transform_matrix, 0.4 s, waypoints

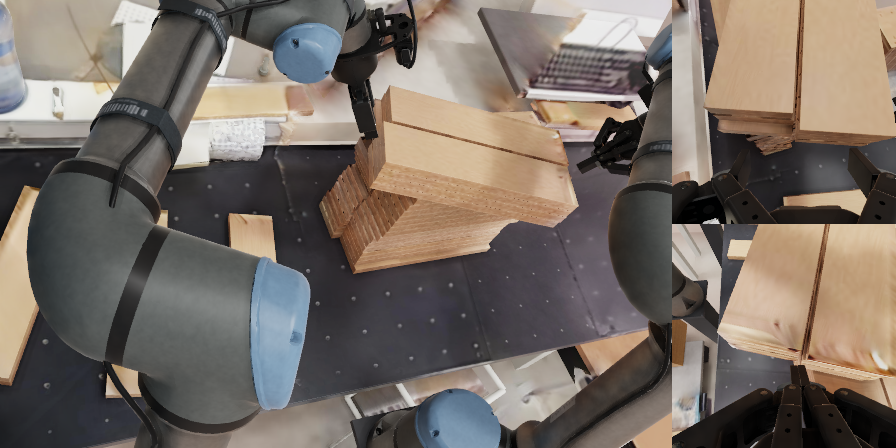R 366 -658 379, 5 54 -84, 100 -8 0, 1. L 490 -247 368, -12 -53 -84, -98 22 0, 86. Camera -100 216 1007, 47 -41 -78, -27 -91 32
right matrix: 0.065 0.997 0.047 0.366 0.835 -0.080 0.545 -0.658 0.547 0.004 -0.837 0.379; gripper: 0.001
left matrix: -0.181 -0.976 -0.122 0.490 -0.820 0.218 -0.530 -0.247 0.544 0.004 -0.839 0.368; gripper: 0.086

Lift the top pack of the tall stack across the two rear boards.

right matrix: 0.175 0.974 0.145 0.345 0.756 -0.227 0.613 -0.650 0.630 0.002 -0.776 0.349
left matrix: -0.300 -0.922 -0.246 0.508 -0.717 0.388 -0.579 -0.254 0.629 0.003 -0.778 0.338
